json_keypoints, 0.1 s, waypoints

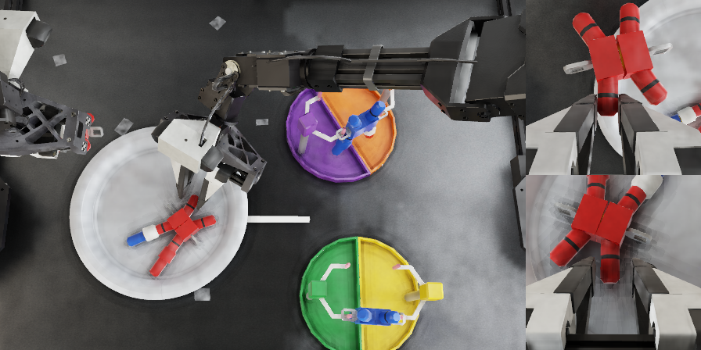R 33 102 27, -60 37 -71, 51 86 1, 24. L 78 267 132, 9 -10 -99, -10 -99 9, 13. Camera -160 2 802, 28 0 -96, 0 -100 0
{"right": {"points": [105.1, 58.4, 112.0, 22.0, 83.5, 26.2, 44.5, 121.2, 26.8]}, "left": {"points": [66.8, 279.1, 251.3, 76.0, 250.8, 133.9, 79.4, 284.0, 130.9]}}

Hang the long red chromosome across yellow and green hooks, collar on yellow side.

{"right": {"points": [104.6, 59.3, 106.0, 22.2, 84.6, 20.2, 41.9, 118.6, 20.3]}, "left": {"points": [120.4, 285.6, 265.9, 107.7, 254.6, 150.2, 104.6, 274.1, 147.0]}}
